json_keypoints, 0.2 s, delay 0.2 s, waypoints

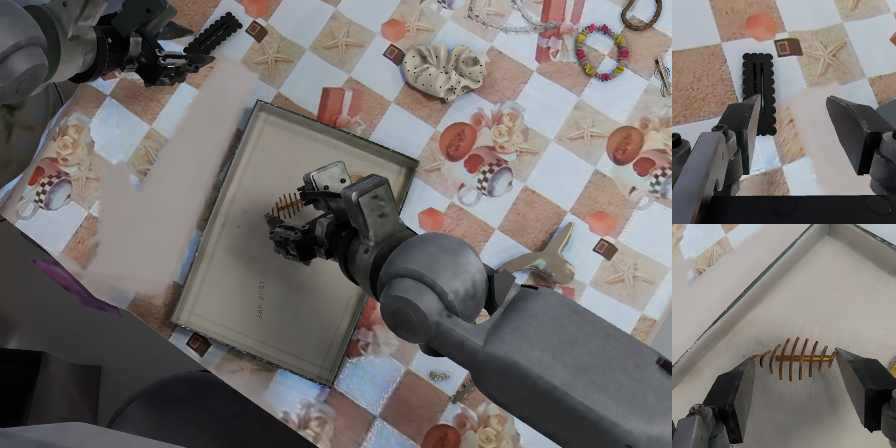R 349 47 62, 29 56 -78, 70 -68 -23, 56. L 516 204 64, 45 -44 -78, -61 -79 9, 44. Camera 145 -57 1107, 19 4 -98, 23 -97 0
{"right": {"points": [314.0, -20.3, 155.7, 322.1, 72.5, 71.1, 375.2, 21.2, 53.8]}, "left": {"points": [462.4, 256.5, 157.3, 496.6, 178.8, 66.7, 535.9, 229.2, 61.0]}}

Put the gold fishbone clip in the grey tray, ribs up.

{"right": {"points": [305.7, 1.6, 147.9, 320.9, 78.2, 51.1, 370.2, 36.0, 47.3]}, "left": {"points": [480.3, 256.0, 148.4, 515.6, 189.7, 49.3, 552.5, 243.1, 48.0]}}
